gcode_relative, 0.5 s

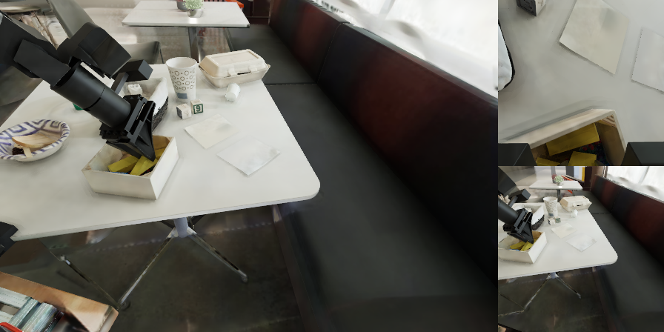R 269 -203 42, 41 -34 -84, -16 -94 30, 27. Camera -58 -499 391, 71 15 -68, 25 -97 5

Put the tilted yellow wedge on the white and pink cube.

G91 G1 X28.1 Y63.0 Z90.4 A8.8 B-1.2 C2.7 S0.0
